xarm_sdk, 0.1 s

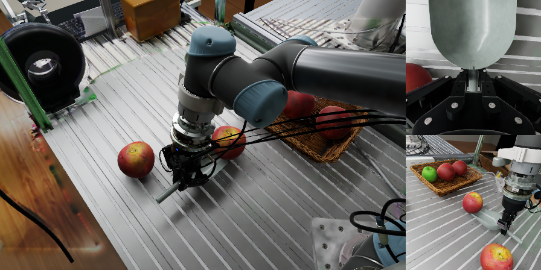R 425 203 44, -2 26 -96, -100 -8 0, 17. Camera 121 391 712, 46 -39 -80, -64 -77 1
arm.set_servo_cartesian([425.2, 203.5, 43.7, -179.8, 15.3, -85.4])
arm.set_gripper_position(165)

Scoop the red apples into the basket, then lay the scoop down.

arm.set_servo_cartesian([403.7, 180.8, 43.9, -179.7, 15.3, -77.4])
arm.set_gripper_position(0)
